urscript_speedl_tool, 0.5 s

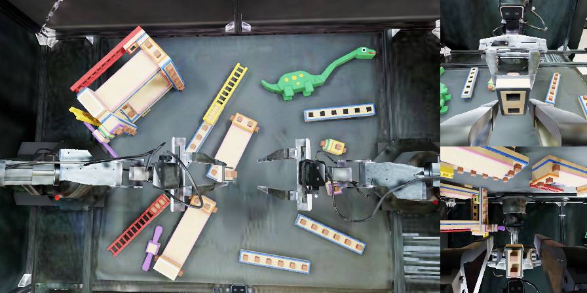R 58 680 7, -95 32 1, -1 0 -100, 52. L -34 640 7, 97 24 -1, -1 1 -100, 30. Camera 862, -6 99 10, 100 6 0

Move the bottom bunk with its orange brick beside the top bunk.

speedl(in_tool([0.027, -0.073, 0.058, 0.16, 0.43, 0.13]), a=5) # right
rq_move(30) # right
speedl(in_tool([0.055, 0.001, -0.133, 0.01, -0.13, 0.01]), a=5) # left
rq_move(255) # left
